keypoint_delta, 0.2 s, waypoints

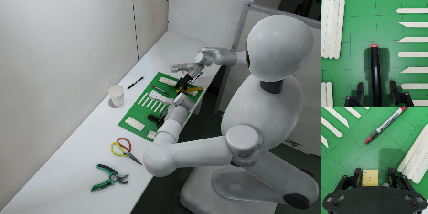R 109 1110 974, -52 85 -10, -18 1 98, 46. L -2 1102 751, -45 86 23, 45 -1 89, 45. Camera 1131, 0 80 60, 100 0 0

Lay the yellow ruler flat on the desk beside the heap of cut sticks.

R500506500499500499499501499 L500507499498501496502501504
